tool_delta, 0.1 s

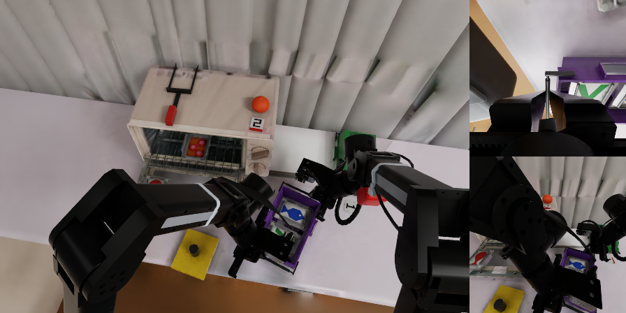R 201 737 348, -38 90 21, -48 0 -88, 6. L 60 736 195, 39 90 -21, 48 1 88, 5. Camera 793, 0 84 53, 100 0 0

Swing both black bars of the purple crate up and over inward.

R500500500500500500497 L500500500500500500498
